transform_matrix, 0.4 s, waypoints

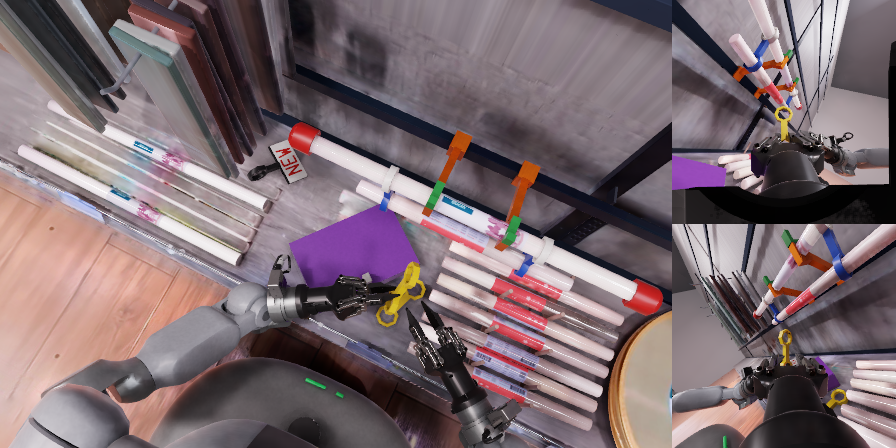R 390 -84 230, 58 82 -2, 69 -50 -52, 41. L 405 -31 215, 48 -84 26, -81 -32 49, 16. Camera 181 -19 1291, 26 13 -96, 45 -89 0
right matrix: 0.428 0.695 0.578 0.390 -0.287 -0.502 0.816 -0.084 0.857 -0.515 -0.015 0.230; gripper: 0.041
left matrix: 0.326 -0.813 0.483 0.405 0.444 -0.319 -0.837 -0.031 0.835 0.487 0.257 0.215; gripper: 0.016

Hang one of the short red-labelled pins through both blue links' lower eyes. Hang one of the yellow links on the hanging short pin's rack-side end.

right matrix: 0.430 0.700 0.571 0.417 -0.283 -0.496 0.821 -0.047 0.857 -0.515 -0.015 0.235; gripper: 0.039
left matrix: 0.327 -0.812 0.483 0.405 0.444 -0.319 -0.837 -0.030 0.834 0.488 0.257 0.215; gripper: 0.000
